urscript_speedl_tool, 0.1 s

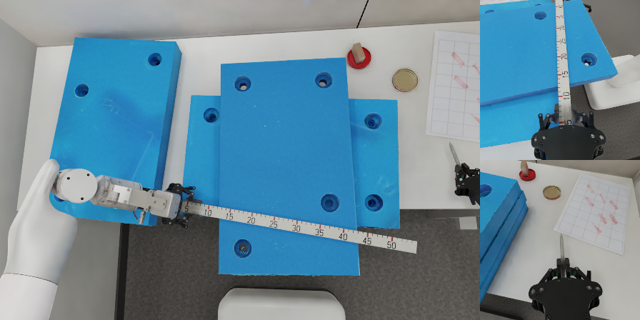R 429 826 129, -14 67 73, 97 -5 23, 8. L -187 751 41, 68 72 -12, -17 0 -99, 24. Camera 894, -11 98 19, 99 11 0

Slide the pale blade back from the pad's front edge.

speedl(in_tool([-0.074, -0.015, 0.066, -0.06, 0.05, 0.25]), a=5) # right
rq_move(255) # right
speedl(in_tool([-0.001, -0.004, -0.007, 0.00, 0.00, 0.00]), a=5) # left
rq_move(255) # left
